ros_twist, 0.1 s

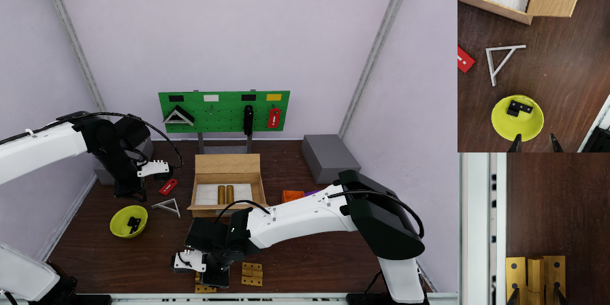R 76 63 31, -1 37 -93, 100 1 -1, 29. L 228 243 188, 8 -16 -98, -95 -32 -2, 24. Camera -162 2 664, 77 0 -63, 0 -100 0

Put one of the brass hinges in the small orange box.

right_twist: {linear: {x: 0.000, y: 0.002, z: 0.005}, angular: {x: 0.00, y: 0.00, z: 0.00}}
right_gripper: {position: 0.029}
left_twist: {linear: {x: 0.000, y: 0.000, z: 0.000}, angular: {x: 0.00, y: 0.00, z: 0.00}}
left_gripper: {position: 0.024}
